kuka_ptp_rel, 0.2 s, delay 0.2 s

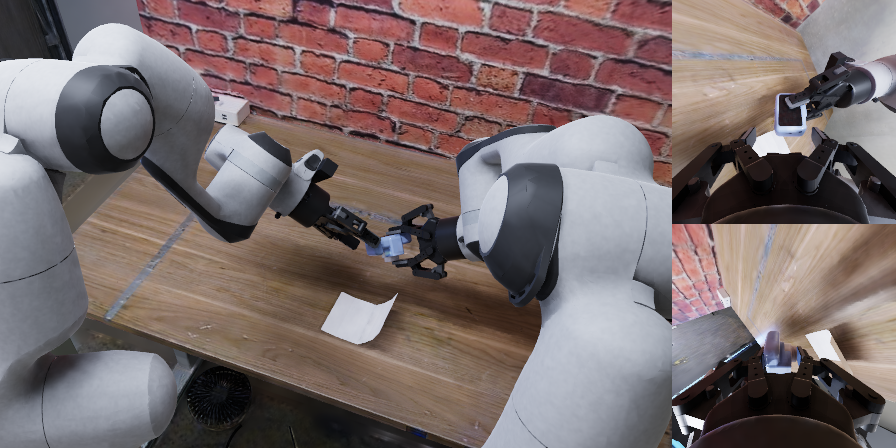R joints -14 22 26 -125 74 137 -58, 553 -3 148, 11 80 -58, -57 -43 -70, 46. L joints 27 18 -33 -130 -69 133 30, 533 57 155, 11 -80 -59, -44 -57 70, 85. Camera -221 -169 981, 67 25 -70, 35 -94 0

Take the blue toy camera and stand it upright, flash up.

R: PTP_REL {A1 0.37, A2 -0.88, A3 -3.18, A4 -0.84, A5 -4.63, A6 1.63, A7 10.75}
R: GRIP(6.1)
L: PTP_REL {A1 2.01, A2 -3.19, A3 2.00, A4 -0.10, A5 2.42, A6 -4.71, A7 -1.10}
L: GRIP(85.0)
